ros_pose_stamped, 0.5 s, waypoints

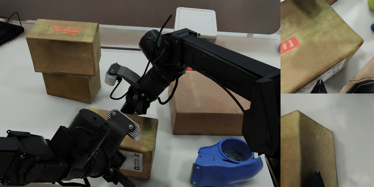R 359 60 96, -18 61 -78, 95 -11 -30, 0. L 238 48 86, 55 -47 -69, -66 -75 -1, 0. Camera -117 10 623, 73 1 -69, 5 -100 3
right_pose: {position: {x: 0.3588, y: 0.0596, z: 0.0958}, orientation: {x: -0.734, y: -0.590, z: -0.128, w: 0.310}}
right_gripper: {position: 0.0000}
left_pose: {position: {x: 0.2379, y: 0.0475, z: 0.0863}, orientation: {x: 0.859, y: -0.327, z: 0.371, w: 0.134}}
left_gripper: {position: 0.0000}

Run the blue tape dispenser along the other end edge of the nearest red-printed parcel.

right_pose: {position: {x: 0.3708, y: 0.0488, z: 0.1059}, orientation: {x: -0.759, y: -0.567, z: -0.111, w: 0.300}}
right_gripper: {position: 0.0150}
left_pose: {position: {x: 0.2218, y: 0.0343, z: 0.1070}, orientation: {x: 0.851, y: -0.334, z: 0.379, w: 0.143}}
left_gripper: {position: 0.0150}
